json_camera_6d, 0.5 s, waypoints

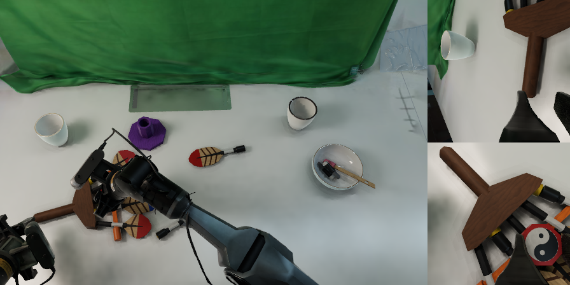R -245 114 829, -48 23 85, 43 -78 46, 41. L -393 189 766, -1 -32 95, 28 91 31, 34. Camera 824, 2 -51 -86
{"right": {"position": [-0.245, 0.114, 0.829], "rotation": [-0.764, -0.585, -0.272, 0.431, -0.777, 0.460], "gripper": 0.041}, "left": {"position": [-0.393, 0.189, 0.766], "rotation": [0.959, -0.271, -0.078, 0.281, 0.909, 0.307], "gripper": 0.034}}

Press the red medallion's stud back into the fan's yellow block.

{"right": {"position": [-0.245, 0.106, 0.816], "rotation": [-0.750, -0.590, -0.297, 0.434, -0.779, 0.453], "gripper": 0.000}, "left": {"position": [-0.393, 0.189, 0.766], "rotation": [0.959, -0.273, -0.076, 0.283, 0.908, 0.310], "gripper": 0.034}}
